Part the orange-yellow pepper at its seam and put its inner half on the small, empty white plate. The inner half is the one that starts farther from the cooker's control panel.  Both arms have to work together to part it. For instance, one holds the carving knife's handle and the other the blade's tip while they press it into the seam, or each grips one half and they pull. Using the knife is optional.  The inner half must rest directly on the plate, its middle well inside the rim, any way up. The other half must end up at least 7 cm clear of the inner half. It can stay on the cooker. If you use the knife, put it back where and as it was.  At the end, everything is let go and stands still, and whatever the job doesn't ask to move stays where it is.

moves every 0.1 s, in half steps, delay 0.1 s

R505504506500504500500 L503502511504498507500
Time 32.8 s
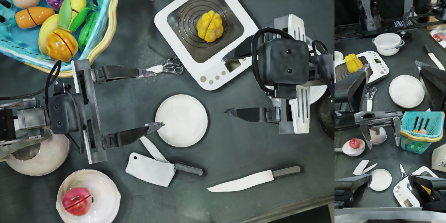C586 R517639268421562499500499400069 L493644264597517517517501402068

R509510513501506502500 L506504523510496514500
R517516520501510504500 L511500539516492524500
R519518527502512507500 L516490549517492526500
R523518528502514507500 L519488554514494529500
R522518530502514507500 L519488554512494529500
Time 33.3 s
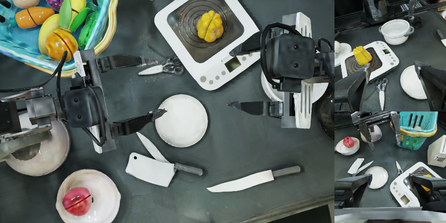C586 R520643272420560504494499400069 L493648270591533523520514403068

R520518531502514507500 L519488554510498530500
R519518533502514507500 L520490552507500531500
R519518533502514507500 L521490555503502530500
R519520533502516507500 L522494551499504529500
R517522532502516507500 L522498553496506528500
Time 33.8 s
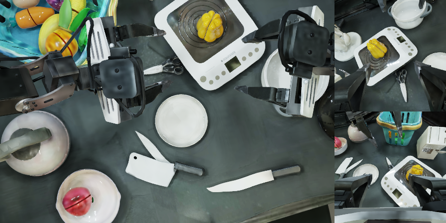C586 R525648279419557514483500401069 L496649282580554526515525404068

R518524531503514505500 L521498555497510530500
R517526532503514505500 L522500551496516528500
R515526534504514507500 L522498551494518525500
R513526533504514507500 L524498551487520521500
R513526533505516506500 L525500549486522519500
